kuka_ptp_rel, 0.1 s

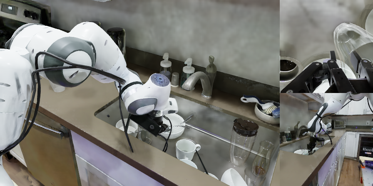R joints -8 28 2 -116 28 154 -28, 642 -37 -89, 21 21 -95, 0 98 22, 32. Camera -41 -471 623, 68 50 -53, 60 -80 0

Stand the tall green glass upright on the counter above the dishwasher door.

PTP_REL {A1 0.02, A2 -0.03, A3 -0.04, A4 0.00, A5 -0.05, A6 -0.04, A7 0.04}
GRIP(0.2)
